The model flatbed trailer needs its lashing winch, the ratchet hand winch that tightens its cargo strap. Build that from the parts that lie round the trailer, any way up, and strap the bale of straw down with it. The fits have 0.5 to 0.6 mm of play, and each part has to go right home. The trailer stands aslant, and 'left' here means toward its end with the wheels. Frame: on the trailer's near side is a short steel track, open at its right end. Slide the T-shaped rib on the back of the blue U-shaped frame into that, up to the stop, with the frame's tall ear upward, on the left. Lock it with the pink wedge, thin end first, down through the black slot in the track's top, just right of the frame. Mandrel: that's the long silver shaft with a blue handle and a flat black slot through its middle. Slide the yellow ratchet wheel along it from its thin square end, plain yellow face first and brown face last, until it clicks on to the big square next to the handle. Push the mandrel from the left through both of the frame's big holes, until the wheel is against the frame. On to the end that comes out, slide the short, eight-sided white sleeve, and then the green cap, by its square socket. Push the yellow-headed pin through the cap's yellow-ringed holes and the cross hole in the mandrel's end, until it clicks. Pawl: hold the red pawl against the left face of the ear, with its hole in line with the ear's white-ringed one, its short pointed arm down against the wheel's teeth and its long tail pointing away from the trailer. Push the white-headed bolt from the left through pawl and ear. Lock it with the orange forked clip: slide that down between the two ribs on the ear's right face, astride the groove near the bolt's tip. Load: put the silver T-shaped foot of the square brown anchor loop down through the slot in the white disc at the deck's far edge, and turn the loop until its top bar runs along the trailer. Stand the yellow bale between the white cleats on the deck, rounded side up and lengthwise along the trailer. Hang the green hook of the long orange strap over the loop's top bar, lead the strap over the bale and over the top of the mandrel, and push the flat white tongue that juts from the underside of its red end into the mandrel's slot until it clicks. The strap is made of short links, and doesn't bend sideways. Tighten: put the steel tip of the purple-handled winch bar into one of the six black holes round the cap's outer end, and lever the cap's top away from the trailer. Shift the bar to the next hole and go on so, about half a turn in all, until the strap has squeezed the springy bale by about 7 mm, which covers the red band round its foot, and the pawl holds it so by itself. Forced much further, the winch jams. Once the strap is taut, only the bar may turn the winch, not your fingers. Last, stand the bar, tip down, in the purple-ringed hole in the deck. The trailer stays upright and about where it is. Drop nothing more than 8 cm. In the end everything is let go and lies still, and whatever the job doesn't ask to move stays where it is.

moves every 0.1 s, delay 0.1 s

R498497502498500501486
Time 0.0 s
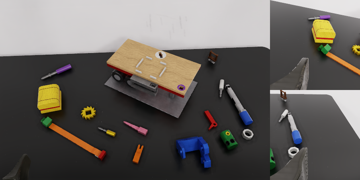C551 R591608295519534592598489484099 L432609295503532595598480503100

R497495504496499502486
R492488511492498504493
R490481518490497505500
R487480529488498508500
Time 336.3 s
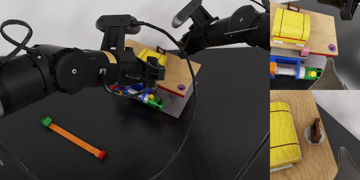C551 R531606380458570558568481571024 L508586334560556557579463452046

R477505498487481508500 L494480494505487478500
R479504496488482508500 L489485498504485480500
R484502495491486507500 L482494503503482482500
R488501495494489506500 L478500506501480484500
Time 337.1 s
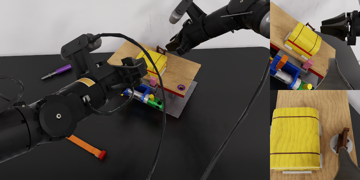C551 R525609380441572536551498586024 L497586337547535581577439482045

R496496498 L473524507498483500500
R496496498 L473527505497484503500
R497497498 L471529503496484504500
R498499498 L473528502496485504500
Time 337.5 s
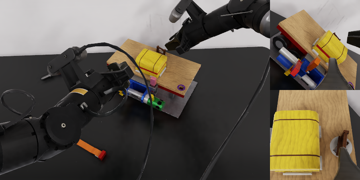C551 R524608380440571536551499586024 L487593340530537588579439499045

L470530501496484506500
L469532500496484507500
L471529499496486507500
L469530496496485508500
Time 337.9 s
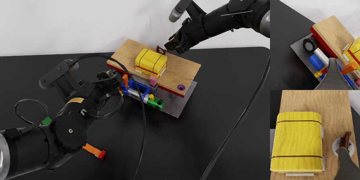C551 R524608380439571536550500586024 L478602341512542590581444515045

L468531495496485510500
L470527494496487510500
L468527492495486511500
L466528490495485512500
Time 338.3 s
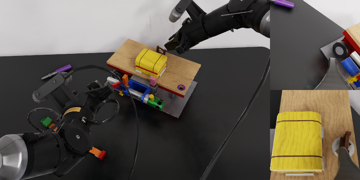C551 R524608380439571536550500586024 L469610340495546589583452529045

L471524490496487511500
L469524488495487512500
L466524486495487513500
L471520487495489512500
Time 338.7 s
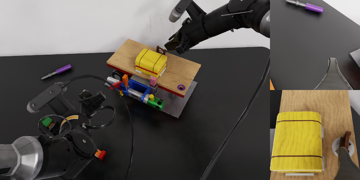C551 R524608380439571536550500586024 L459618338477548584582463544045

L471519485495489513500
L472517485495489513500
L473517485495490513500
L480512488497493509500
